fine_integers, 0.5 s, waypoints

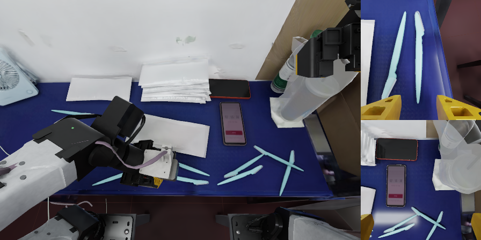R 283 -271 300, 47 1 -88, 2 -100 0, 94. L 139 57 75, -9 -54 -84, -99 17 0, 32. Camera 52 -1 541, 45 1 -89, 0 -100 -1
28287,-27147,29957,-30430,-220,-7561,9400,13885,5707,7543,17124,-20220,5098,3181

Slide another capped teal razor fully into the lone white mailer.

28300,-27136,29987,-30423,-224,-7581,9400,13548,2675,1007,17278,-20142,5173,3088
